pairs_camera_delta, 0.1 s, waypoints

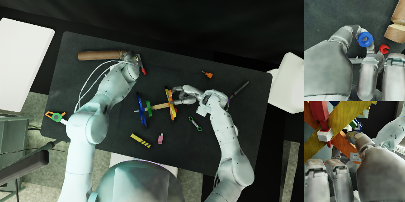R 95 -6 1176, -89 41 20, 15 69 -71, 23, tips -48 -80 197, -46 -112 198, -27 -79 96, -7 -82 91, 12 -87 82. L -130 -186 1255, -50 -2 87, 40 -89 22, 20, tips -49 80 193, -49 112 194, -26 78 96, -7 82 92, 11 86 82. Camera 1287, 0 -4 -100

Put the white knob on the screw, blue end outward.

R: position x=+0 y=+0 z=+0 rotation rx=-0.3 ry=-0.2 rz=+0.2 grip=-23 thumb thumb_x=+0 thumb_y=+0 thumb_z=+0 index index_x=+0 index_y=+0 index_z=+0 ring ring_x=+0 ring_y=+0 ring_z=+0 | L: position x=-4 y=+16 z=-8 rotation rx=-3.5 ry=+1.1 rz=-6.1 grip=-20 middle middle_x=+0 middle_y=+0 middle_z=+0 ring ring_x=+0 ring_y=+0 ring_z=+0
